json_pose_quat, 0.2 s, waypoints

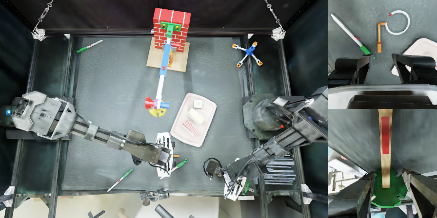R -278 -330 28, -25 -38 -89, 89 -45 -6, 35. L -160 -54 76, 2 -26 -97, 100 2 1, 31. Camera -165 -10 877, 23 -1 -97, -1 -100 1
{"right": {"position": [-0.278, -0.330, 0.028], "rotation": [0.099, 0.823, 0.517, -0.214], "gripper": 0.035}, "left": {"position": [-0.160, -0.054, 0.076], "rotation": [0.097, 0.696, 0.706, -0.087], "gripper": 0.031}}

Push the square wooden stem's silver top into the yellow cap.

{"right": {"position": [-0.277, -0.333, 0.025], "rotation": [0.102, 0.822, 0.518, -0.214], "gripper": 0.032}, "left": {"position": [-0.163, -0.054, 0.078], "rotation": [0.097, 0.700, 0.702, -0.091], "gripper": 0.032}}
